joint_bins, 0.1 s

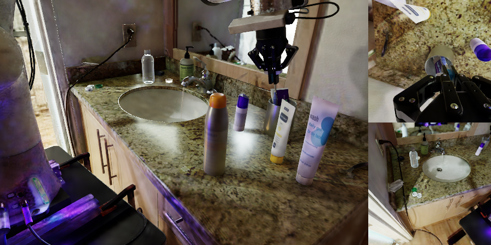R joints -7 14 -19 -112 -4 136 -24, 577 -303 184, 11 -20 -97, 1 98 -20, 11. Camera -90 -575 377, 66 60 -44, 68 -74 1

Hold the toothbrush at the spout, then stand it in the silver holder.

129 123 128 133 127 119 128 1
